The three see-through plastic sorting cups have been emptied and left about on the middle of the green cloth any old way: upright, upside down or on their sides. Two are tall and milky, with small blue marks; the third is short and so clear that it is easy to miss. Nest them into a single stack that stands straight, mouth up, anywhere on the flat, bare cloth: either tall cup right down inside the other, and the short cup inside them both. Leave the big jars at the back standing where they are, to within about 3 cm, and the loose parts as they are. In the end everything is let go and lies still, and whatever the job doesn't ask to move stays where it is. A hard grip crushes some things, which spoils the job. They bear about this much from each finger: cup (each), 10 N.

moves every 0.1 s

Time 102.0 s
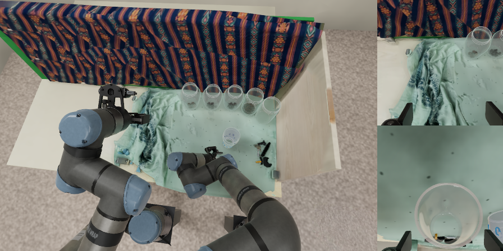C570 R528763298570570511484500599087 L439669324505588547599500489087

R500499500500500500474
R500499500500500500474
hold
R499499501500500501483
hold
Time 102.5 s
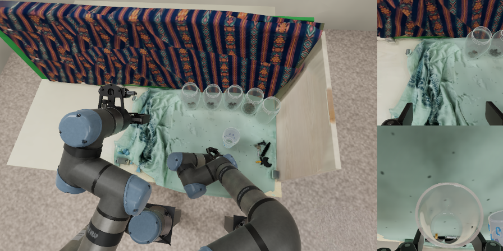C570 R528762298571570511484501599061 L439669324505588547599500489087

hold
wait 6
R500502499
R500503499
R501503499
R501504499
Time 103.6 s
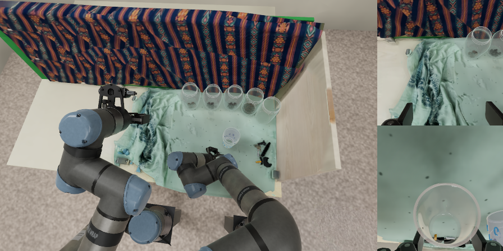C570 R528762299570571511484500599061 L439669324505588547599500489087

R501504499
R501504499
R501505499
R501505498
R501505498
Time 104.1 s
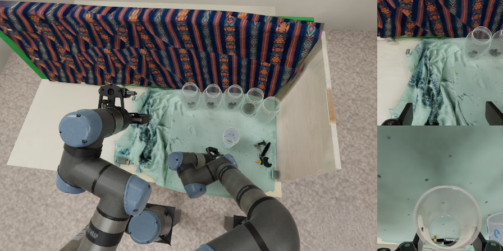C570 R528763299570571511484500599061 L439669324505588547599500489087

R501505498
R501505498
R501504499
R501504499
R501504499
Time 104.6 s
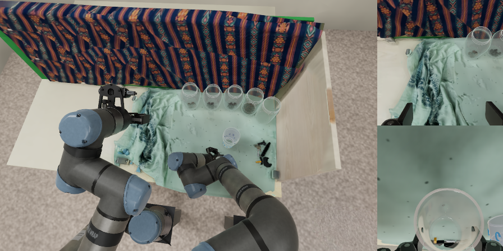C570 R528764299570571511484500599062 L439669324505588547599500489087

R501504499
R500505498
R500505498
R500500500
R500500500
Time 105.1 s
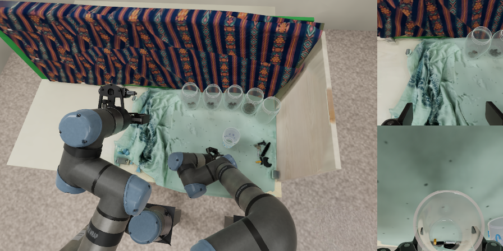C570 R528765299570571511484500599062 L439669324505588547599500489087

hold
hold
R500485500
R500470500
R500456500
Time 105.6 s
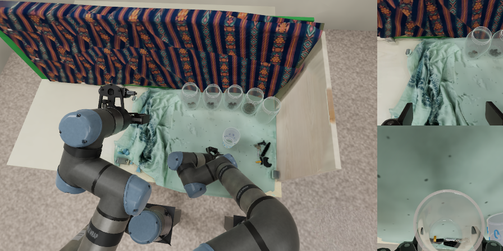C570 R528762299570571511484500599062 L439669324505588547599500489087

R500446500
R500456499
R500469499
R501482499
R500491499
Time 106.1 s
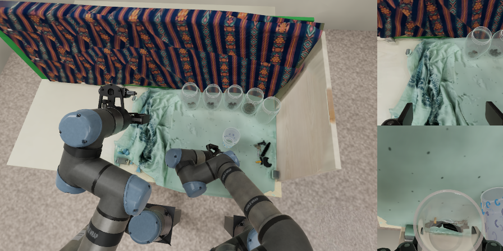C570 R528751299570571511484500599062 L439669324505588547599500489087

R500496499
hold
hold
hold
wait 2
R498503499500500508500
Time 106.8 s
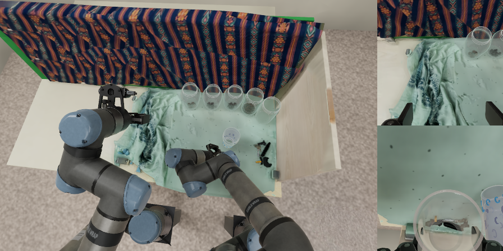C570 R528750299570571511484500599062 L439669324505588547599500489087

R495506498498500515500
R493508496497500522500
R492509495496500527500
R491509495496500529500
R490508495496500531500
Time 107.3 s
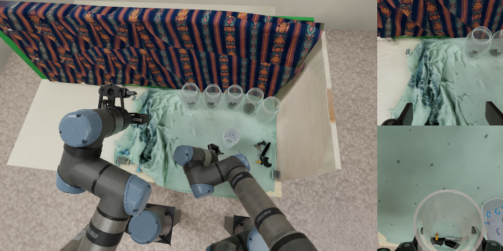C570 R526752298555583508485500599062 L439669324505588547599500489087

R490508495496500531500
R490508495496500531500
R489508495496500531500
R489507495496500531500
R489507495496501531500
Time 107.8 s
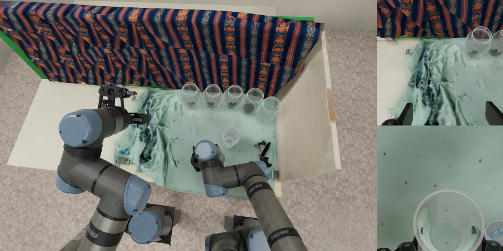C570 R522754296523597504485500599062 L439669324505588547599500489087

R489507494496501531500
R489507494496501531500
R490506494496500531500
R492505496497500524500
R493504496497500523500
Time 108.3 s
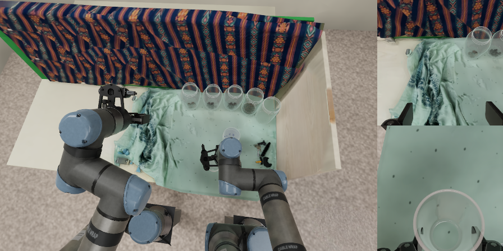C570 R519756294492600500486499599062 L439669324505588547599500489087

R493504496497500521500
R494504496497501519500
R494504496497501519500
R494504496497501518500
R494504496497500517500
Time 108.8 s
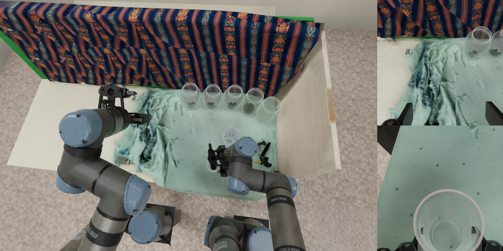C570 R517757293474596497487499599062 L439669324505588547599500489087

R495504497498500516500
R495504497498500515500
R496503497498500513500
R496503497498500512500
R496503497498500512500
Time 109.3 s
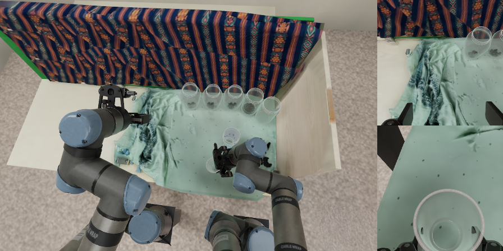C570 R516758293458591495487499599062 L439669324505588547599500489087

R496503497498500511500
R497503497498500510500
R497503497498501510500
R497503497498501510500
R497503497498501511500
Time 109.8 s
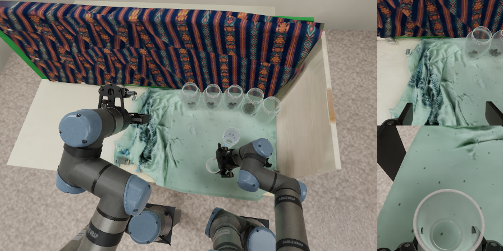C570 R515759292448585494487499599062 L439669324505588547599500489087

R496503497498500511500
R496502497498500511500
R496502497498500510500
R497502498498500508500
R499501498499500505500
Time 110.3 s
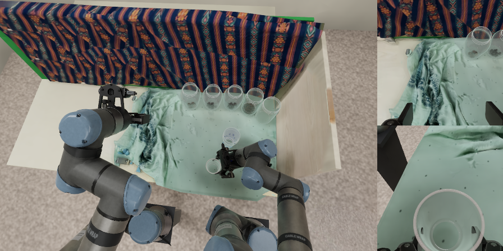C570 R514759291440579492487500599062 L439669324505588547599500489087

R499501499499500503500
hold
hold
hold
hold
